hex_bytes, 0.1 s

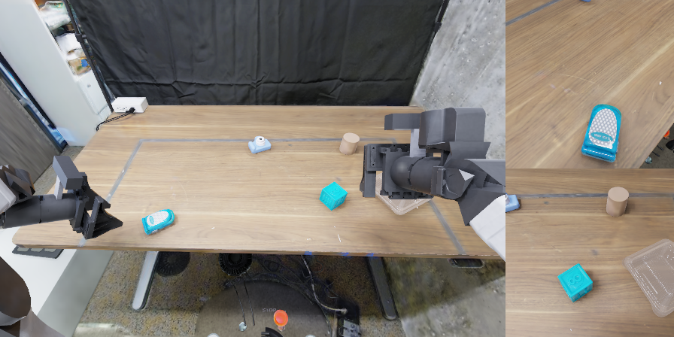R 268 403 323, 2 67 74, 100 -1 -2, 73. L -364 508 329, 58 59 56, 70 -2 -71, 74. Camera 625, -1 72 69, 100 1 0

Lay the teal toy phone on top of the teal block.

8008008008008008000427C47EB8027C780C82400F
